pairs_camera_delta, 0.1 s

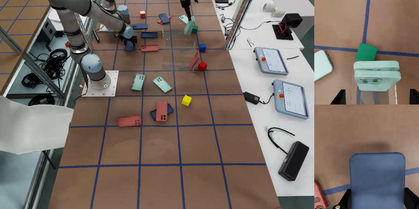R -233 -506 1409, 1 50 87, -97 -19 12, 73. L 272 -745 1401, 34 44 83, 10 86 -50, 88. Camera 1006, -1 -50 -87

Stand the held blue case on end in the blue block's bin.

R: position x=+39 y=-39 z=-74 rotation rx=+2.4 ry=-0.4 rz=-2.1 grip=-23 | L: position x=-57 y=-11 z=-64 rotation rx=-2.4 ry=-15.4 rz=-8.3 grip=+1
